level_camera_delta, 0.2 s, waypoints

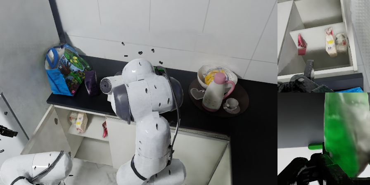R -35 939 990, 33 64 69, -90 1 43, 49. L -606 892 629, 19 88 43, -92 1 40, 88. Camera 1058, 0 71 70, 100 0 0

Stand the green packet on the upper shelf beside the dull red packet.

R485466475499500501461 L500500500500500500500
